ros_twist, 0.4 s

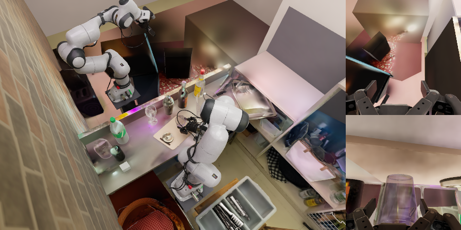R 185 -88 61, -28 86 -43, -95 -31 -1, 89. L 349 531 417, 50 3 -87, 1 -100 -2, 90. Camera -283 -635 1368, 30 42 -86, 81 -58 0

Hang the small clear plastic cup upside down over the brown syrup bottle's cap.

right_twist: {linear: {x: 0.000, y: -0.001, z: 0.000}, angular: {x: 0.00, y: 0.00, z: 0.00}}
right_gripper: {position: 0.090}
left_twist: {linear: {x: 0.000, y: 0.000, z: 0.000}, angular: {x: 0.00, y: 0.00, z: 0.00}}
left_gripper: {position: 0.090}
